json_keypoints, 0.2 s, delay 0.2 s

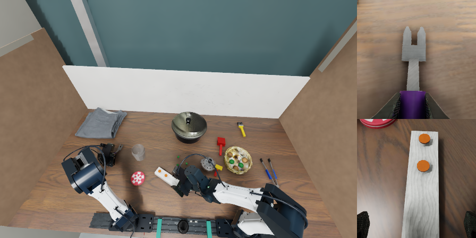R 189 48 85, 33 65 -68, 89 -45 0, 79. L 348 460 25, 75 -16 -65, -19 -98 2, 20. Camera -84 45 882, 67 1 -74, 5 -100 2
{"right": {"points": [149.5, -30.2, 166.6, 144.7, 70.6, 85.1, 232.7, 26.1, 84.6]}, "left": {"points": [258.9, 478.3, 102.3, 344.6, 440.0, 25.0, 352.2, 479.1, 24.3]}}

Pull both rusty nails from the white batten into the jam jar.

{"right": {"points": [149.5, -32.6, 160.0, 147.3, 66.8, 76.3, 234.8, 19.3, 76.8]}, "left": {"points": [258.7, 478.2, 102.1, 345.9, 446.8, 24.8, 350.7, 471.9, 24.3]}}
